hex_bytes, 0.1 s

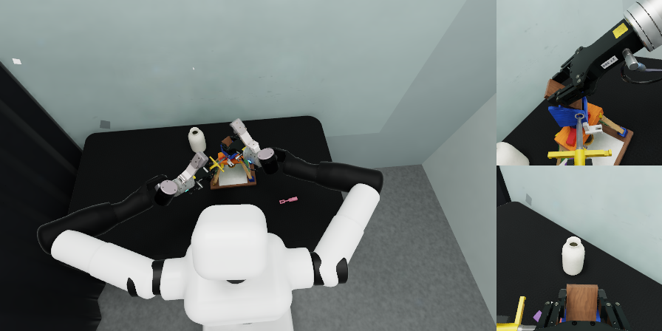R -85 964 671, -61 46 65, 72 -3 69, 40. L -145 1009 579, 55 48 68, 69 21 -70, 15. Camera 1238, 0 87 50, 100 0 0

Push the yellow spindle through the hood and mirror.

7E780080E800800800FFF800800800800800800FFF
